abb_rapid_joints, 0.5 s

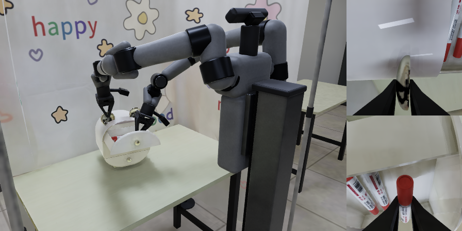R joints -83 -7 -98 -71 -82 -32 2, 366 201 203, 4 45 -89, -91 38 15, 14. L joints -66 45 -62 -71 -6 -3 -76, 531 253 257, -1 -8 -100, -95 30 -1, 16. Camera -587 808 694, 72 -61 -34, -64 -76 0
T_ROB_R: MoveAbsJ [-82.8,-7.0,-98.0,-71.3,-81.6,-32.2,2.4], vmax, fine, tool0;
T_ROB_R: g_MoveTo 14.3;
T_ROB_L: MoveAbsJ [-66.4,44.5,-61.6,-70.8,-6.0,-3.2,-76.2], vmax, fine, tool0;
T_ROB_L: g_MoveTo 16.2;

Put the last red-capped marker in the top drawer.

T_ROB_R: MoveAbsJ [-78.8,-7.7,-97.8,-70.1,-84.6,-32.2,1.0], vmax, fine, tool0;
T_ROB_R: g_MoveTo 0.0;
T_ROB_L: MoveAbsJ [-66.4,44.3,-61.5,-70.6,-5.8,-3.2,-76.8], vmax, fine, tool0;
T_ROB_L: g_MoveTo 3.7;
